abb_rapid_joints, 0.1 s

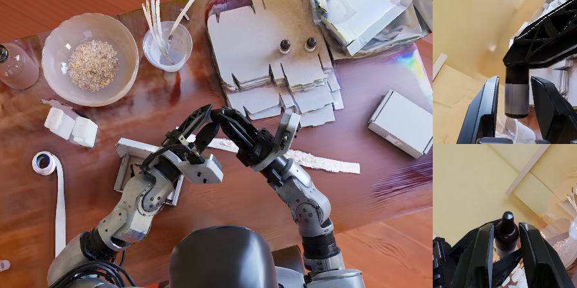R joints -11 -3 3 -23 60 24 24, 296 -23 229, 73 61 31, 58 -31 -76, 20. L joints -32 45 -33 -42 9 29 -15, 299 -2 223, 69 -71 -13, -50 -34 -79, 29. Camera 118 11 1029, 16 -2 -99, -12 -99 0
T_ROB_R: MoveAbsJ [-10.7,-3.2,3.3,-22.5,60.3,24.2,24.0], vmax, fine, tool0;
T_ROB_R: g_MoveTo 19.8;
T_ROB_L: MoveAbsJ [-31.6,45.3,-32.9,-41.5,9.3,28.8,-15.2], vmax, fine, tool0;
T_ROB_L: g_MoveTo 28.7;

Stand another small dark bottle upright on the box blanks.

T_ROB_R: MoveAbsJ [-10.4,-3.1,3.1,-22.6,60.0,23.6,23.9], vmax, fine, tool0;
T_ROB_R: g_MoveTo 8.8;
T_ROB_L: MoveAbsJ [-31.0,45.8,-32.3,-41.9,8.9,28.7,-15.2], vmax, fine, tool0;
T_ROB_L: g_MoveTo 28.1;
